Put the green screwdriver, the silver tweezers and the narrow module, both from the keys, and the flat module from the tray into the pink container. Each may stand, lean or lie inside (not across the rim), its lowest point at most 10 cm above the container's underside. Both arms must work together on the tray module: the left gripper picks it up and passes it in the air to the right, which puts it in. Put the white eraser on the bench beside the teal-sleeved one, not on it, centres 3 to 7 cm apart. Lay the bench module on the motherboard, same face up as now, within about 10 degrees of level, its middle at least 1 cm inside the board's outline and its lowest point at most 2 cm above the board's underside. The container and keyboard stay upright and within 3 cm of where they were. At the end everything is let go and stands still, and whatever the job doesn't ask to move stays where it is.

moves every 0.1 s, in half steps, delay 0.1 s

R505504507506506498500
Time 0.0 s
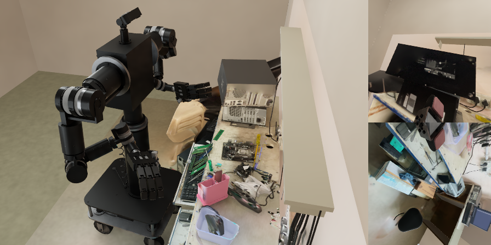C534 R465782525587535466463502407117e365777561 L534780752574560469444580521122e459745845

R509510514512510498500
R520518531522522496491
R527526543532532494491
R536530555541538491492
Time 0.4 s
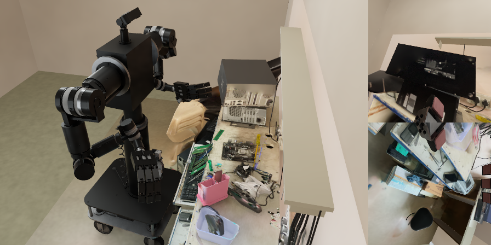C534 R466785528584537460453511412107e372778568 L534780752574560469444580521122e459745845

R540534560545542489491
R542534561545542489493
R542534561546544491491
R542534561546544491492
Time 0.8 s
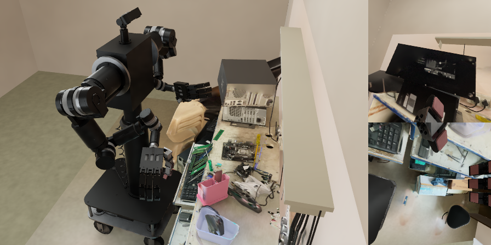C534 R474793540572547449431541440091e398775588 L534780752574560469444580521122e459745845

R541534559543542490491e613464498
R540534560544542492492e603468474
R541530553544544492492
R540532555545544489492
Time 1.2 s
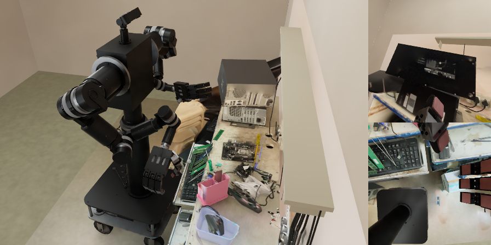C534 R483802555555563446421561491074e424765591 L534780752574560469444580521122e459745845

R539534558546542491490
R537534559547542493492e550472475
R537534559546544491491e539480473
R537536552544544492489
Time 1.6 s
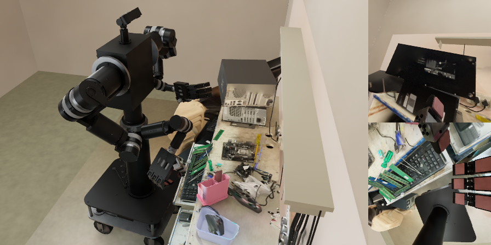C534 R492810568543578454431561539056e436758589 L534780752574560469444580521122e459745845

R534536558544542492488
R535536559546542491500
R533538560548542491500e501502480
R533536560546542491500e492510479
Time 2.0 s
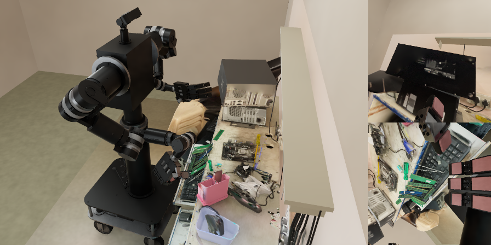C534 R500818581535589470456544578045e440755587 L534780752574560469444580521122e459745845

R533538554545544494500
R533538558547544493500
R533538560546542491500
R529534553542538493500e471522492
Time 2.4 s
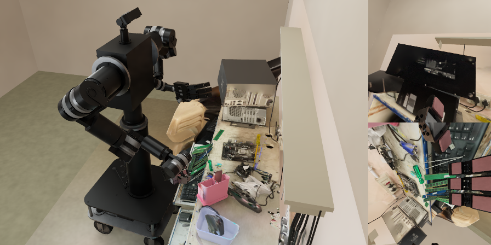C534 R508827593535593491489514598045e438757585 L534780752574560469444580521122e459745845

R525530548536534493500e469524490
R516524530524524495500
R507512519516514498500
R504504509506506500500
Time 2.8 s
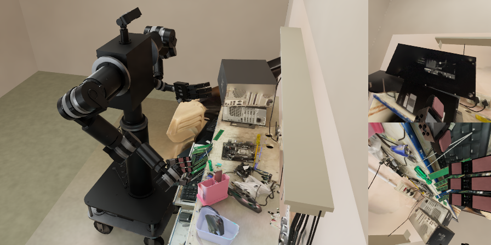C534 R513832602539592504511491599045e433760584 L534780752574560469444580521122e459745845

hold
hold
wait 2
R509504501
R518510502497500503500
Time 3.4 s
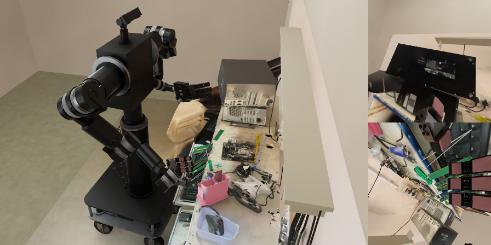C534 R514833603539592505513489599045e433760583 L534780752574560469444580521122e459745845

R529514504494500507490
R541518506493498505490
R535516502495498504500e529490451
R527514498e522492451
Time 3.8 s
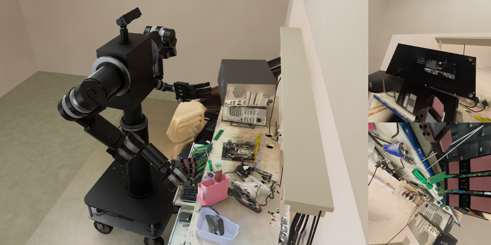C534 R520837604535594501513494599035e439757578 L534780752574560469444580521122e459745845

R518516497
R515512499
R508508504
R505502507
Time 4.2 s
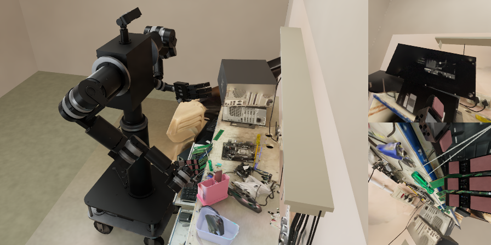C534 R524840604534594501512494599035e442756570 L534780752574560469444580521122e459745845

R502500506
hold
hold
hold
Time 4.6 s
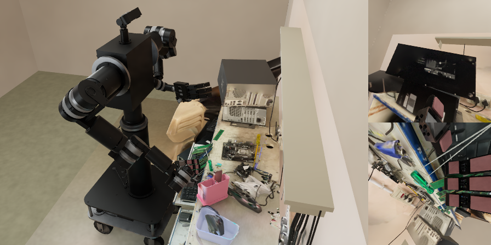C534 R525840605534594501512495599035e443755570 L534780752574560469444580521122e459745845

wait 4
R498500501500500500494
R498500501500500500494
hold
hold
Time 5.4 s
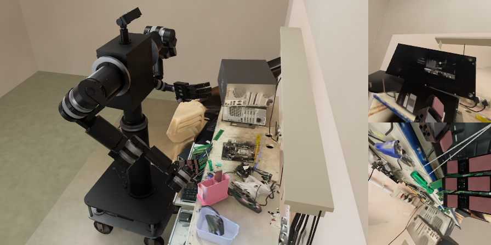C534 R525840605534594501512495599029e443755570 L534780752574560469444580521122e459745845

hold
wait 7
R500500500500500500494
R500500500500500500494
R502500499
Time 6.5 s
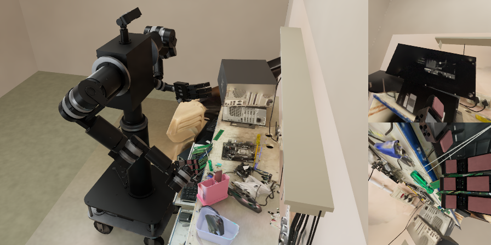C534 R525840605534594501512495599023e443755570 L534780752574560469444580521122e459745845

hold
R502502499
hold
hold
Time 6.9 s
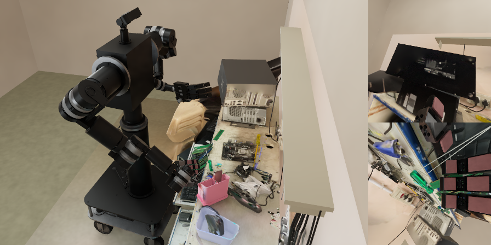C534 R525840605534594501512494599023e443755569 L534780752574560469444580521122e459745845

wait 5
R502498499
R502496499
R503490501
R505486502
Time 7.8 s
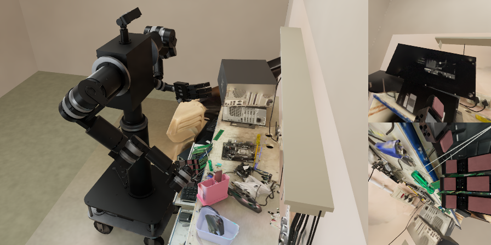C534 R525839605534594501512495599023e443755570 L534780752574560469444580521122e459745845

R499482503
R493480503
R491486505
R493490503
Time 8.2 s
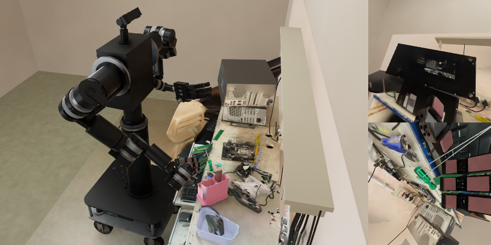C534 R524836605534594501512495599023e442755574 L534780752574560469444580521122e459745845

R496494501
hold
Re497504493
Re497504493
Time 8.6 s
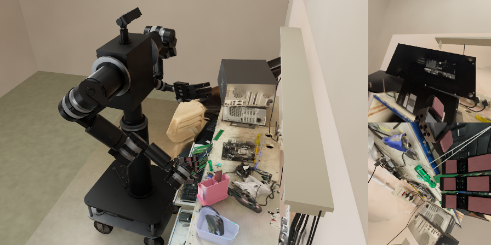C534 R524834606534594501513494599023e441756576 L534780752574560469444580521122e459745845

hold
hold
hold
hold
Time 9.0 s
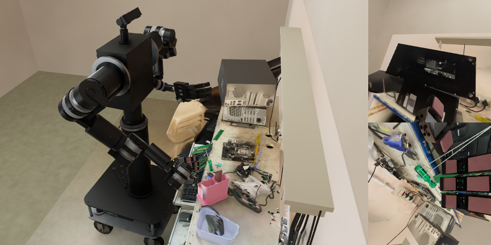C534 R524835605534594501512495599023e441756575 L534780752574560469444580521122e459745845

hold
hold
hold
R500492500
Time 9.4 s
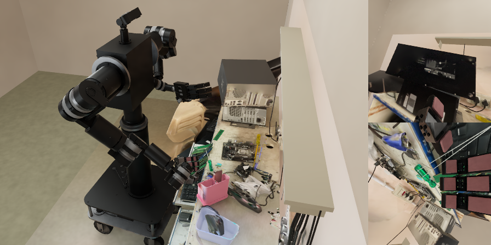C534 R524835606534594501512494599023e440756576 L534780752574560469444580521122e459745845

R498486501
R494470500
R491456499
R497446486497508493500
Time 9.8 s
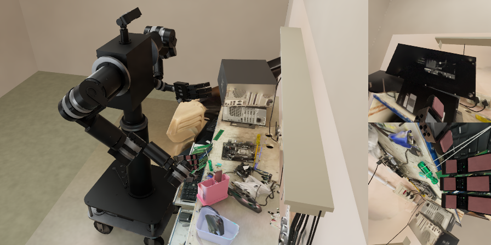C534 R523829605534594501512494599023e439757579 L534780752574560469444580521122e459745845

R500438472494514485500e455522540
R504438454490520480500e444528532
R510440434488524474500
R512434429489528470500
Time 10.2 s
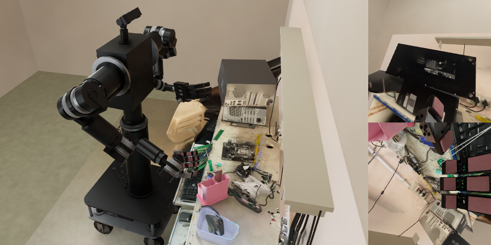C534 R523817598543590493522497597023e431760586 L534780752574560469444580521122e459745845

R514432422486532469500
R513432420485534467500e437524515
R515430420487534466500e436526505
R512434419485530467500
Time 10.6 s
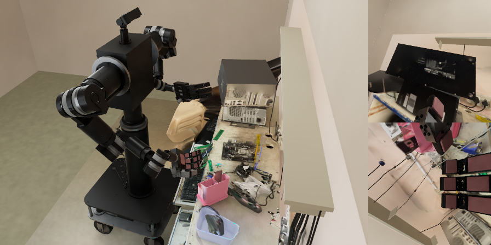C534 R528800579561573469548498588023e418765594 L534780752574560469444580521122e459745845

R514430418487532466500
R512440425488530468500
R511450432489528472500e454516496
R506478453494522479500e450524480
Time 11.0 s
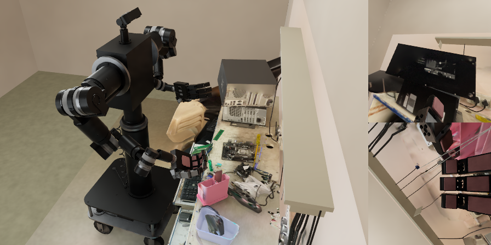C534 R531785561567552446566491574023e409766598 L534780752574560469444580521122e459745845

R500504472494512485500
R496528489501506491500
R492544501e466516477
R495542504508504504500e472518470
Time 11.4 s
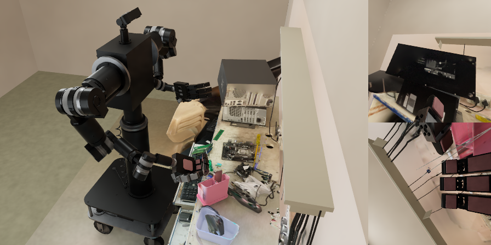C534 R531787555567543440572485568023e402769596 L534780752574560469444580521122e459745845

R498538505512504508500
R501526508518508515500
R505518509522510519500
R510512509522510519500e530494500
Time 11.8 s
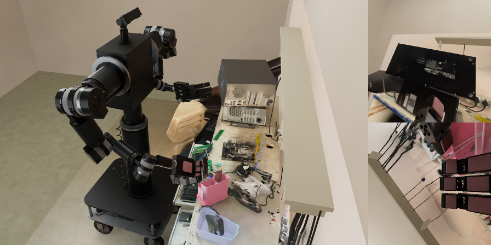C534 R530794556560554441576484563023e400770594 L534780752574560469444580521122e459745845

R510512509521510522500e537490501
R513512512521508522500
R517510511523510521500
R517508511518508521500
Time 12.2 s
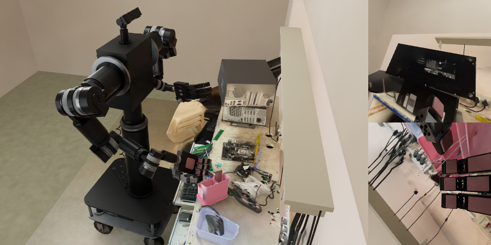C534 R533799559542576450584488553023e411767596 L534780752574560469444580521122e459745845

R514506510515506518500e575448540
R512504508513504512500
R509500507509502507500
R505500502
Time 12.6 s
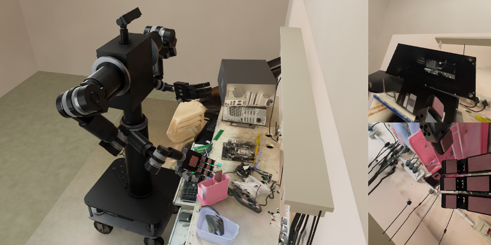C534 R535801560531585457587493549023e422760600 L534780752574560469444580521122e459745845

hold
hold
hold
R495492498493498494506
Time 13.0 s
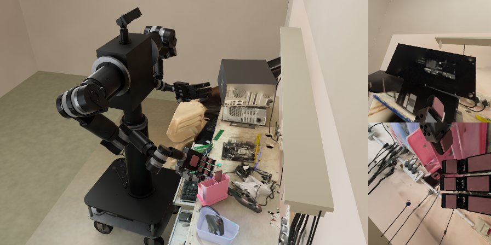C534 R535801560529586458587494548023e423758601 L534780752574560469444580521122e459745845

R492486495489496487506
R483476496478492476500
R476464494468488465500
R473458502465484464508
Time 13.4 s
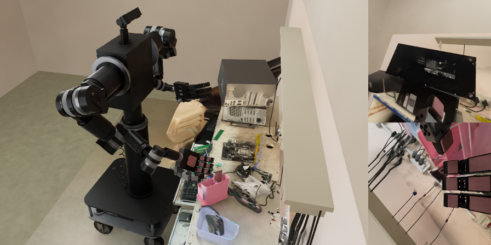C534 R534796559541576451584489553029e418760603 L534780752574560469444580521122e459745845

R475452507464484467508e405542476
R477450517473488474509e418538469
R478450527478488482508
R487460522490494491500
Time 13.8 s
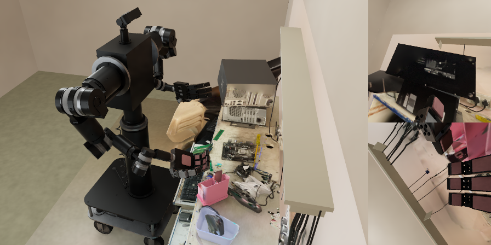C534 R529783562566546440572483567044e399767601 L534780752574560469444580521122e459745845

R492476518e474514482
R497488510e481514477
hold
hold
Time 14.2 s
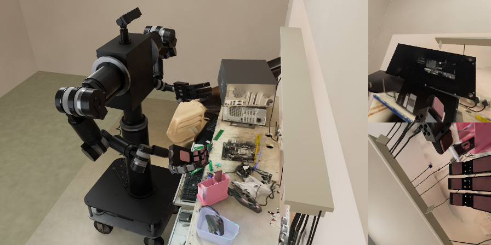C534 R527779565568543440571483568045e394769599 L534780752574560469444580521122e459745845

hold
R498496505493498498500
R496492508485496495500
R493486515472492489500e459522460
R487480522463488486500e445526446
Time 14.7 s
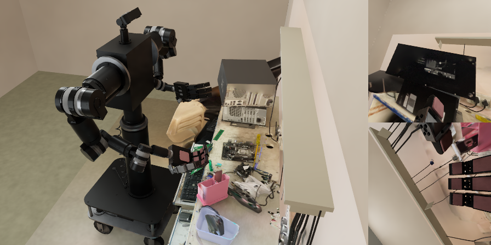C534 R527777566571535438569487571045e391770598 L534780752574560469444580521122e459745845

R483478528453482483500
R483474530448482481500
R485478529448484481500
R488480530448482481500
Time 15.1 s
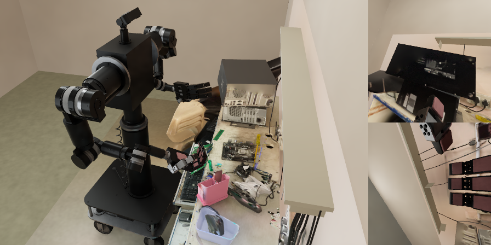C534 R524771571580505440560504580045e382774589 L534780752574560469444580521122e459745845

R489486528448484481500
R490488525445484480500
R493490526446484482500
R495492526448484481500
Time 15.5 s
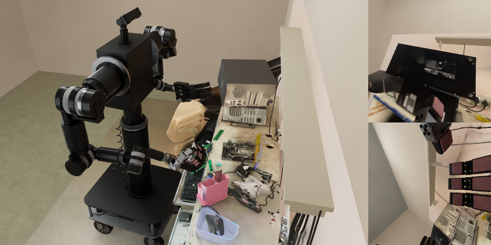C534 R521767579585466460551533579045e375776575 L534780752574560469444580521122e459745845

R496496525445484480500
R498500522445486480500
R500502522445486480500
R501504521445484480500
